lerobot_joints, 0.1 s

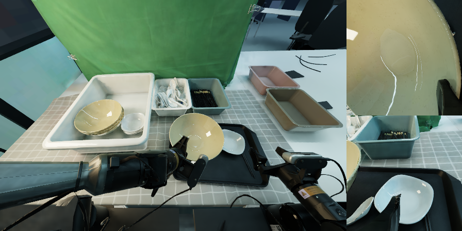R joints 2 1 2 2 20 1, 179 -289 143, 93 5 -35, 4 -100 -5, 100. L joints -70 83 -45 37 34 27, 180 10 118, 46 -32 -83, -68 48 -56, 3. Camera 2 37 545, 66 1 -75, -1 -100 -2
{"right_j1.pos": 1.7, "right_j2.pos": 1.1, "right_j3.pos": 1.9, "right_j4.pos": 1.8, "right_j5.pos": 19.8, "right_j6.pos": 1.3, "right_grip.pos": 100, "left_j1.pos": -70.2, "left_j2.pos": 83.3, "left_j3.pos": -45.4, "left_j4.pos": 37.2, "left_j5.pos": 33.8, "left_j6.pos": 26.9, "left_grip.pos": 3}

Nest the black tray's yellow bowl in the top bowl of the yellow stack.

{"right_j1.pos": 1.7, "right_j2.pos": 1.1, "right_j3.pos": 1.9, "right_j4.pos": 1.8, "right_j5.pos": 19.8, "right_j6.pos": 1.3, "right_grip.pos": 100, "left_j1.pos": -70.2, "left_j2.pos": 82.6, "left_j3.pos": -46.7, "left_j4.pos": 36.9, "left_j5.pos": 35.5, "left_j6.pos": 27.1, "left_grip.pos": 0}
